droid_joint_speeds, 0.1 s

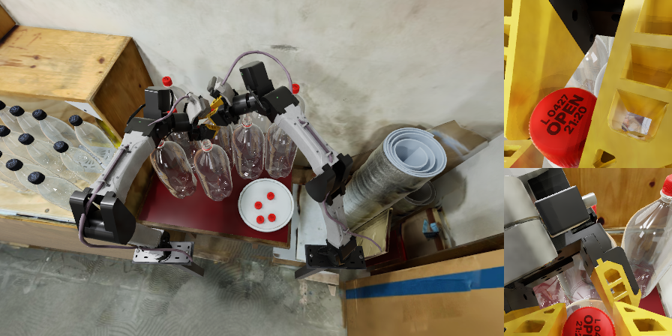R joints 39 125 140 -49 -41 -23, 365 128 347, 7 90 -42, 100 -9 -2, 29. L joints -9 84 76 -30 51 37, 361 125 308, 38 -84 -38, -92 -37 -11, 52. Camera -145 -4 913, 49 0 -87, 2 -100 1

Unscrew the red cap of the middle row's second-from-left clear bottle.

[0.00, -0.04, -0.05, 0.07, 0.01, 0.06, 0.48, 0.00, 0.00, 0.00, 0.00, 0.00, 0.00, 0.47]
